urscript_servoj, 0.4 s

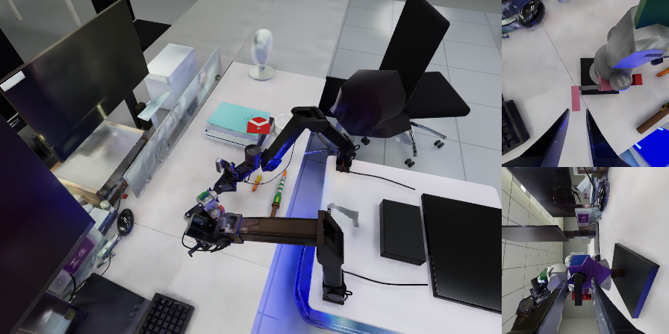R joints 32 130 73 59 -24 90, 474 70 119, 56 83 -1, 0 -1 -100, 36. L joints 4 101 88 -49 19 31, 441 274 157, 43 -31 -85, -53 -84 3, 24. Camera 201 627 1023, 16 -60 -79, -97 -26 0
servoj([0.5638, 2.2687, 1.2703, 1.0364, -0.4168, 1.5689]) # right
rq_move(151) # right
servoj([0.0697, 1.7561, 1.5420, -0.8493, 0.3357, 0.5489]) # left
rq_move(185) # left

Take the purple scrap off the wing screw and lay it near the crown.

servoj([0.5632, 2.2609, 1.2658, 1.0394, -0.4508, 1.5661]) # right
rq_move(197) # right
rq_move(182) # left
